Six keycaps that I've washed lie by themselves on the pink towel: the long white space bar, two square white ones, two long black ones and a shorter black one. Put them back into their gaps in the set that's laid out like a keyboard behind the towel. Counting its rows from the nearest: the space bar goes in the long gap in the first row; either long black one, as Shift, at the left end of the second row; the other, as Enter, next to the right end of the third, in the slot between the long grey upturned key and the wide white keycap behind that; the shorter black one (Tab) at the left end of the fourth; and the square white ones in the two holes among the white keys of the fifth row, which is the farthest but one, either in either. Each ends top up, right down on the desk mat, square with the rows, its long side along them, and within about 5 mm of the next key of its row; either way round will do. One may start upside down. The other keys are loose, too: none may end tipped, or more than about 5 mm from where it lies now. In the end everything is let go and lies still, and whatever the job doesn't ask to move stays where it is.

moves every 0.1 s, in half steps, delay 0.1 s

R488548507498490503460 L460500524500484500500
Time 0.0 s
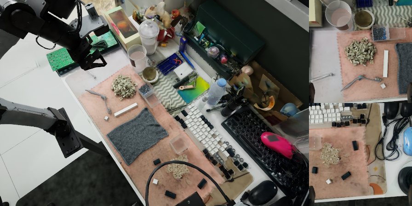C568 R533622230539589523556497417098 L455622344540588526554501416098

R477598513498478506460 L422500549500468500500
R461630515495464511481 L398498560500452500500
R453628520495452511500 L397494554502446497500
R452626526496444509500 L398494553502442497500
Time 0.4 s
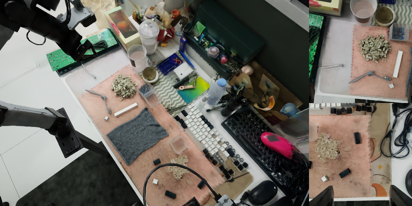C568 R530640230532592523562498422058 L442623353533588533570501429098

R452626529497442508500 L396494556501436498500
R452628529496440509500 L404494554501448498500
R452626529496440509500 L412494554503462499500
R456618526497444508500 L447492537503480499500
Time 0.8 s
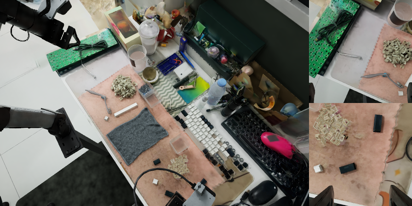C568 R524664233519595526580500440058 L424623361521589541589500455098

R459614523496450509500 L478486522506494499500
R466586518498464506500 L499480512508502498500
R475562517499476504500 L504478508509504497500
R484532513502486501500 L503478509509502497500
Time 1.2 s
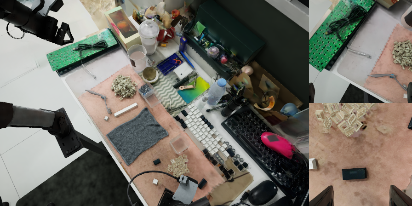C568 R519682236510596526591502458058 L419625364517590541592500461098

R489514509503492502500 L503478509509502497500
R493504507504494501500 L504478508509502497500
R494500508504494501500 L504478508509502497500
R494500508504494501500 L504478508509502497500
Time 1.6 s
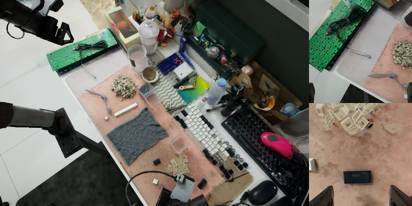C568 R518685236509596526592502460058 L419625364517590541592501461098

R494500508504494501500 L504478508509502497500
R494500508504494501500 L503480507509502497500
R494500508 L504482505507502497500
R494500508 L502486501
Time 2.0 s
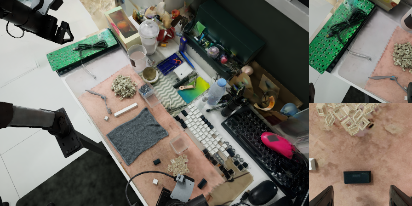C568 R518685236509596526592502461058 L419624365517589542592501461098

R494500508 L502486501
R496500507 L503490499
R497500505 L503492499
R498500503 L503492499
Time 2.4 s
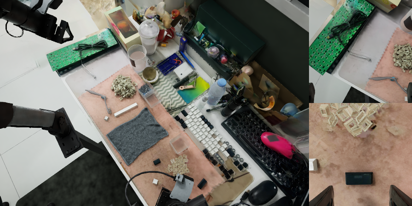C568 R517685237508596528593503462058 L419623365517588543592501460098

L503492499
L503492499
L503494499
L503494499
L501494498
L501494498
L501494498
L501496498
L501496498
L500496500
L500496500
L500496500
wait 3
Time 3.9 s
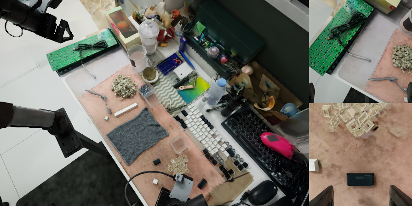C568 R517685237508596528593503463058 L420622365518588544592501460098

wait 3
R499510502501500498500
R499520502503500495500
R497524501
R496520499502500497500
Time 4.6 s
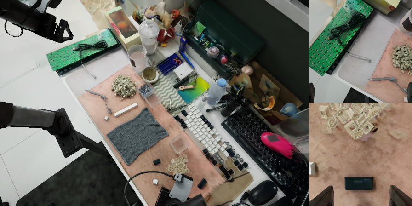C568 R517687238510595529593501463058 L420622365518588544592501460098

R497516501
R496516502502500497500
R498516503
R497516501502500497500
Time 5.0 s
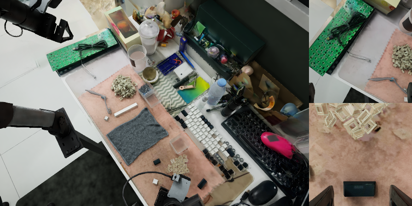C568 R517690238512594531593499464058 L420622365518588544592501460098

R498510499
R497506498
hold
hold
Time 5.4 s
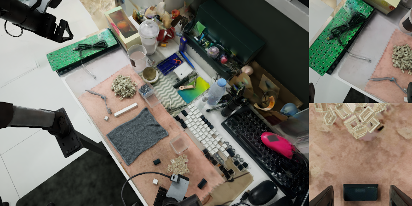C568 R516692238513594531593499464058 L420622365518588544592501460098

hold
hold
R502500501
R500502500
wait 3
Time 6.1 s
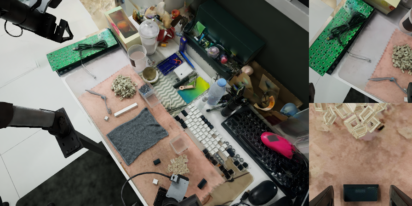C568 R516693238513594531593499464058 L420622365518588544592501460098

hold
R500500500502502501495
R500500500502502501495
R500500500500502500493
R501500498500502500493
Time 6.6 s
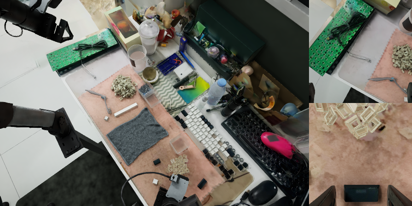C568 R516693238513594532593499464054 L420622365518588544592501460098

R501500498500502500493
R501500498500502500493
R501500498500502500493
R501500498500502500493
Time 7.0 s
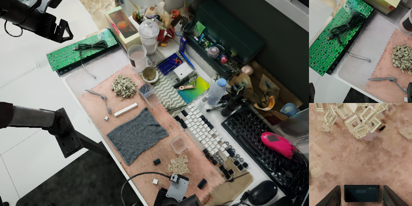C568 R516693238513594532593499464042 L420622365518588544592501460098

R501500498500502500493
R503498499500502500494
hold
hold
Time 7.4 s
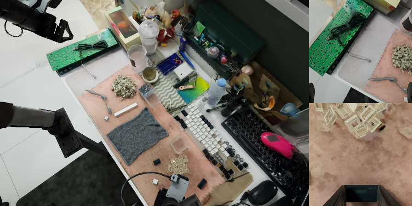C568 R516693238513594532593499464033 L420622365518588544592501460098

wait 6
R502498501500500500495
R502498501500500500495
R502498501500500500495
R502498501500500500495
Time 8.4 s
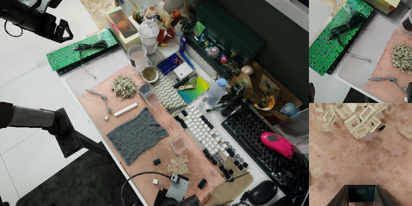C568 R516693238513594532593499464029 L420622365518588544592501460098

R502498501500500500495
R502498501500500500495
R503498499500500500495
R503498499500500500495
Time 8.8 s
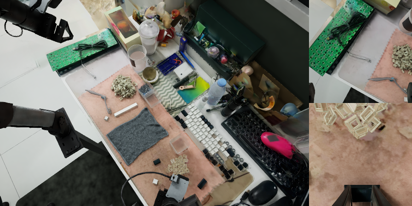C568 R516693238513594532593499464021 L420622365518588544592501460098

R502498501500500500495
R502498501500500500495
R502498501500500500495
R502498501500500500495
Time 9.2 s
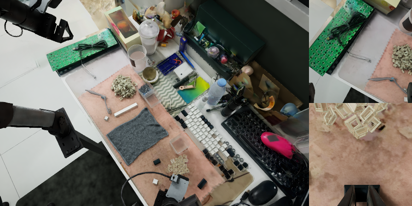C568 R516693238513594532593499464014 L420622365518588544592501460098

R502498501500500500495
R502498501500500500495
R502498501500500500495
R502498501500500500495
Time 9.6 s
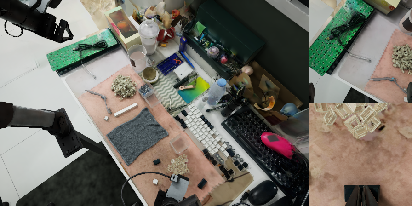C568 R516693238513594532593499463003 L420622365518588544592501460098

hold
hold
hold
R500502500500500500508
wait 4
R508484503503500492500
R514468507507500486500
R521450509510500478500
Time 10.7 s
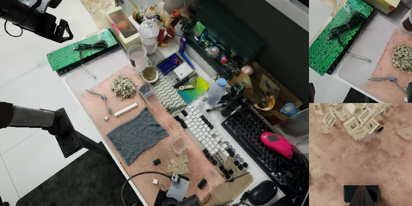C568 R517692238515593532593498463000 L420622365518588544592501460098

R521442509512500474500
R517448507511500476500
R513454506509500479500
R508474503505500489500
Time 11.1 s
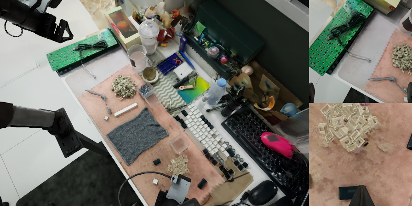C568 R520683240526588538592489463000 L420622365518588544592501460098

R504488501502500494500
R503496499
R503496499
R503496499
R503496499
R503496499
R503496499
R503496499
hold
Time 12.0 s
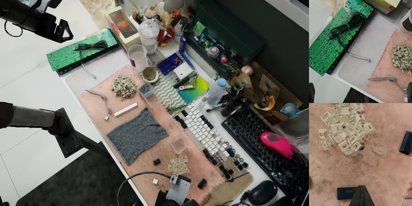C568 R520681240529587540592486463000 L420622365518588544592501460098

hold
hold
R490510493490500515540
R479524488482500531540
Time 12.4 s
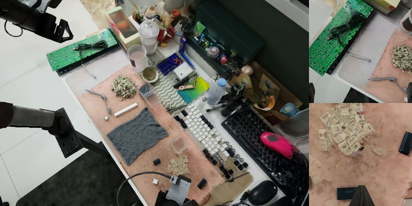C568 R520681240528587539592487463010 L420622365518588544592501460098

R479536488477502538538
R479542488479502536519
R486528493486500522509
R492516497492500512500
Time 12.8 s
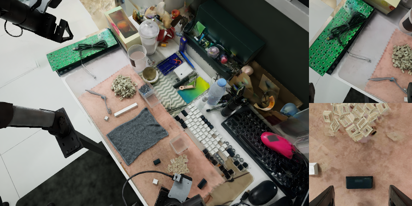C568 R517685238512595530593500463057 L420622365518588544592501460098

R496508499497500505500
R494510498497500505500
R491512499497500505500
R491512499497500505500
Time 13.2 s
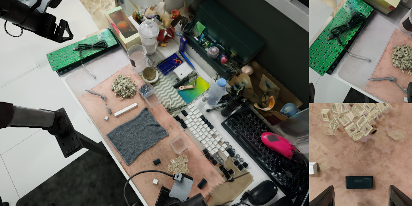C568 R517685238511595529593501463057 L420622365518588544592501460098

R491512499496500507500
R489512498496500507500
R491512499497500505500
R492510497497500505500
R491510499497498505500
R491510499497498505500
R491510499497498505500
R491510499497500505500
R491510499497500505500
R492510497497500505500
R492510497497498505500
R492510497497498505500
R492510497497500505500
R493510500
R494510498
R492510497497498505500
R492510497497498505500
R494510498
R493510500
R492522497499500502500
R489532495502498501500
R483540493502498501500
R475538491
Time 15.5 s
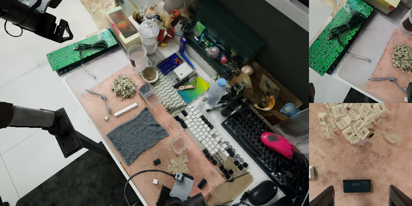C568 R518686238513595530593499463057 L420622365518588544592501460098

R478534493501498503500
R482532495
R478536493502498501500
R480534494
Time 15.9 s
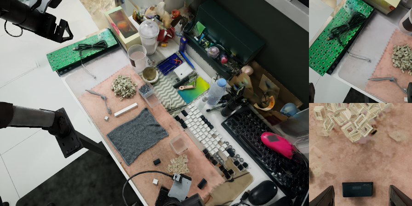C568 R518689238514594530593498463057 L420622365518588544592501460098

R480534494502498501500
R480528494
R478524493501498506500
R480518494500498507500
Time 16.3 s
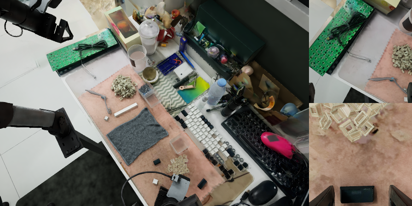C568 R517692238516593532593496463057 L420622365518588544592501460098

R482516495501498506500
R483516496501496506500
R482516495501498506500
R482516495501498506500
R482516495501498506500
R483516496
R483516496
R482516495
R482516495
R482516495501498506500
R482516495501498506500
R483516496501498506500
R488512497
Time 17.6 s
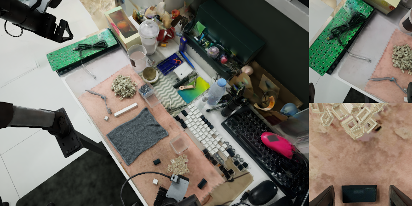C568 R516693238515594532593497463057 L420622365518588544592501460098

R491506499
R493506500
R494506498
R494506498
R494506498
R493506500
R494506498
R494504498
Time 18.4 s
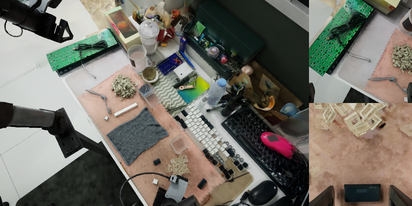C568 R516693238515594532593498463057 L420622365518588544592501460098

R496504499
R496504499
R498504499
R501502498500502500500
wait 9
R500502500500500500495
R500502500500500500495
R500502500500500500493
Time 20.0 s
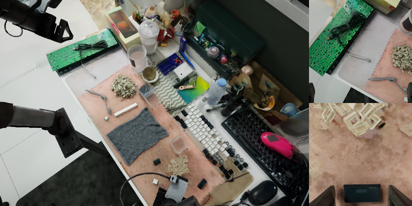C568 R516694237515593532593498463054 L420622365518588544592501460098

R498500499500500500493
R498500499500500500493
R498500499500500500493
R500500500500500500493
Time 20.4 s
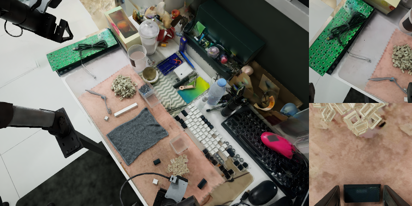C568 R516694237515593532593498463044 L420622365518588544592501460098

R500500500500500500493
R500500500500500500493
R502498501500500500495
hold
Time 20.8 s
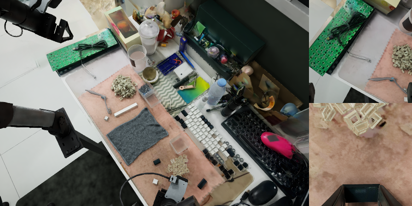C568 R516694237515593532593498463035 L420622365518588544592501460098

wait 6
R507484504504500493500
R513468506507500486500
R518452509512500479500
R519446510513500477500
R514452507510500481500
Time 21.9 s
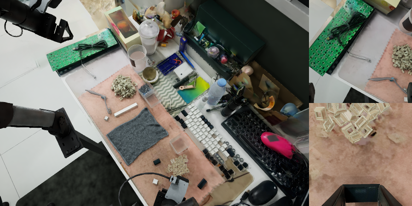C568 R518689238522591536592492463035 L420622365518588544592501460098

R513460506509500482500
R507474504505500489500
R503488502
R500496500
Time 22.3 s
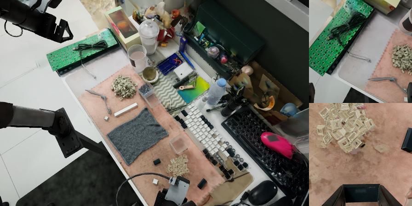C568 R520683239530587540591486462035 L420622365518588544592501460098

hold
hold
hold
hold
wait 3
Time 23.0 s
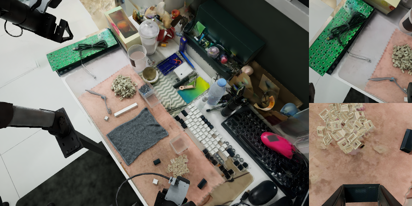C568 R520682239531586540591485462035 L420622365518588544592501460098

hold
R504462527499506502500
R510424554498512503500
R529418601499522502500
R542444628501532503500
R534486633495540511500
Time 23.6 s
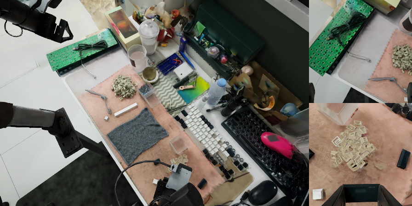C568 R520672251530587539591487461035 L420622365518588544592501460098

R536498634495546511500
R540496639497546508500
R540496639498546506500
R539498641498544506500
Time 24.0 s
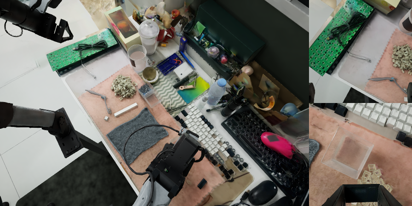C568 R525672275529590532585492448035 L420622365518588544592501460098

R538500642498542506500
R535514643499540504500
R533528642499540504500
R525560610499536504500
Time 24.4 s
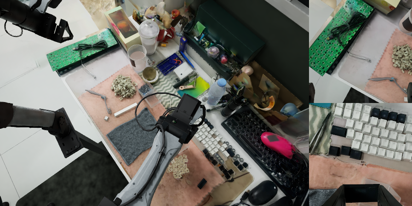C568 R529672297529592526576494435035 L420622365518588544592501460098

R521586581499532504500
R514582540499524502500
R512568525501514498500
R507536514501508496500
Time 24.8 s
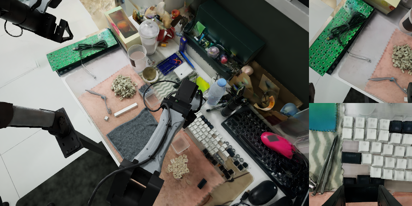C568 R532684312529594521564497423035 L420622365518588544592501460098

R502528504
R498530499494502498500
R498530499494500498500
R498530499493500500500
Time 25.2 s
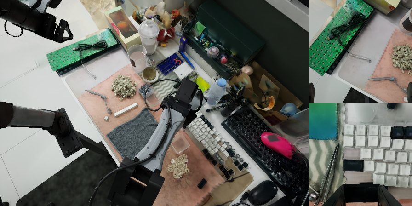C568 R533684313530593522562499422035 L420622365518588544592501460098

R498530499493500500500
R498530499494500498500
R498528499494498498500
R498526499494498498500
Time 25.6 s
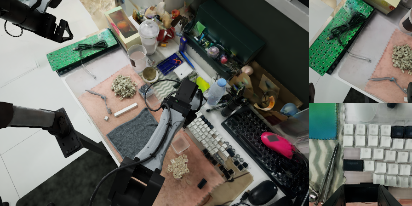C568 R533685313530593522562498422035 L420622365518588544592501460098

R498526499494498498500
R498526499494500498500
R498526499494500498500
R498526499494498498500
R498526499494498498500
R498526499494498498500
R498526499494500498500
R498526499494500498500
R498524499494500498500
R498522499
R498520499
R498520499
R498520499
R498520499
R497520501
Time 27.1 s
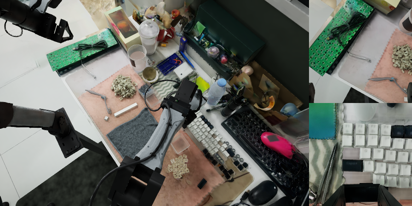C568 R533686313530593521562497422035 L420622365518588544592501460098

R497518501
R500510500
R502504501
R503504499
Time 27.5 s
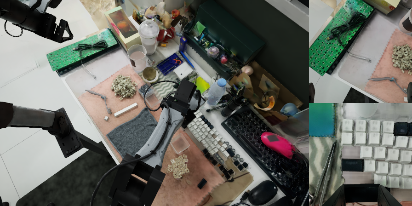C568 R533688313530593520562496422035 L420622365518588544592501460098

R504508505
R503514509
R506516513
R507510514
R508502517506500499500
R508498517508500498500
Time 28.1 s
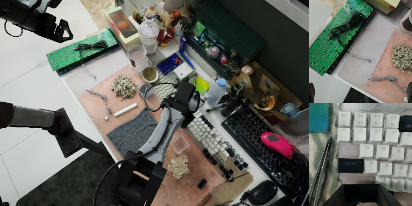C568 R533692312529594517562495422035 L420622365518588544592501460098

R507500514507502500500
R503502507
R502504504
R502502504
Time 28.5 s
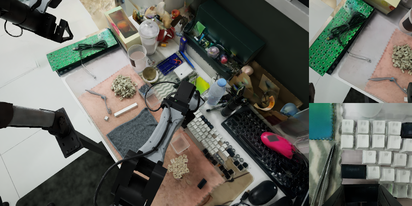C568 R533691314530593520562496422035 L420622365518588544592501460098

R502502504
R502502504
R502504504
R502504504
R502502504
R502502504
R502502504
R502502504
R502502504
R502502504
R502502504
R502502504
R502502504
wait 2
R499498504
